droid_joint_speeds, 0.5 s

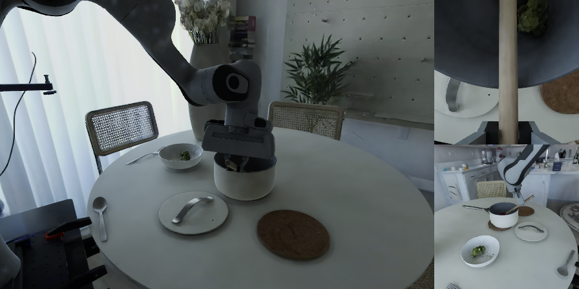R joints 0 33 -5 -101 -14 115 12, 587 -93 148, -33 -24 -91, 60 -80 0, 14. Camera 189 -600 484, 51 77 -38, 83 -56 -1

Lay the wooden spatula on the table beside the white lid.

[-0.01, -0.16, -0.01, -0.06, -0.01, -0.10, -0.04, 0.89]
